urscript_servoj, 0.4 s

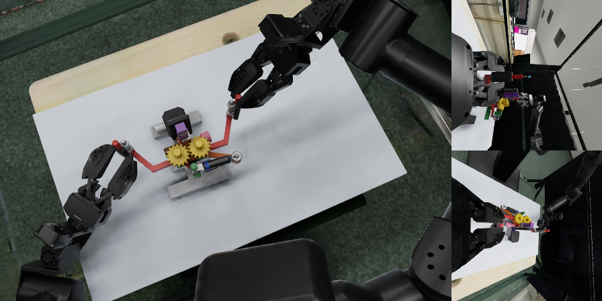R joints -66 -60 57 -104 -37 30 72, 448 -132 204, -9 73 -67, 99 12 -1, 12. L joints -25 58 -69 -88 62 -55 -27, 444 140 149, 55 -79 28, -82 -57 1, 29. Camera 131 40 1046, 25 -12 -96, -39 -92 1
servoj([-1.1599, -1.0407, 0.9896, -1.8131, -0.6537, 0.5173, 1.2653]) # right
rq_move(219) # right
servoj([-0.4369, 1.0128, -1.2128, -1.5354, 1.0787, -0.9614, -0.4626]) # left
rq_move(164) # left

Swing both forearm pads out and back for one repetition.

servoj([-1.1636, -1.0268, 0.9914, -1.8024, -0.6473, 0.5197, 1.2654]) # right
rq_move(255) # right
servoj([-0.4481, 1.0008, -1.2111, -1.5237, 1.0884, -0.9502, -0.4790]) # left
rq_move(255) # left
